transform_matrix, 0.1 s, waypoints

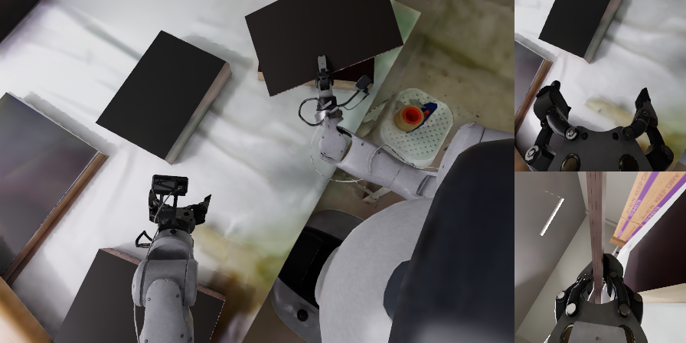R 352 -487 167, 60 -73 33, -3 -44 -90, 9. L 470 44 193, 48 -57 -67, -85 -49 -20, 121. Camera 260 33 877, 11 -19 -97, -86 -51 0
right matrix: -0.803 -0.035 0.595 0.352 -0.524 -0.435 -0.732 -0.487 0.284 -0.900 0.331 0.167; gripper: 0.009
left matrix: 0.216 -0.851 0.478 0.470 -0.666 -0.487 -0.566 0.044 0.715 -0.196 -0.672 0.193; gripper: 0.121

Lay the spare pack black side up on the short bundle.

right matrix: -0.907 -0.042 0.418 0.359 -0.404 -0.188 -0.895 -0.481 0.117 -0.981 0.154 0.139; gripper: 0.000
left matrix: 0.221 -0.850 0.479 0.469 -0.661 -0.491 -0.567 0.043 0.717 -0.191 -0.671 0.193
